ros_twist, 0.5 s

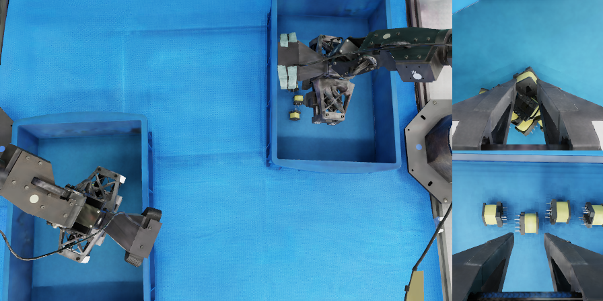R 107 -174 55, 1 28 -96, 100 0 1, 24. L -124 200 33, 0 1 -100, -93 37 1, 14. Camera -163 9 802, 21 -4 -98, 0 -100 4

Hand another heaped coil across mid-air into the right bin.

right_twist: {linear: {x: -0.019, y: 0.035, z: 0.098}, angular: {x: 0.40, y: 0.11, z: 0.18}}
right_gripper: {position: 0.031}
left_twist: {linear: {x: 0.022, y: -0.031, z: 0.104}, angular: {x: -0.22, y: -0.25, z: -0.19}}
left_gripper: {position: 0.000}
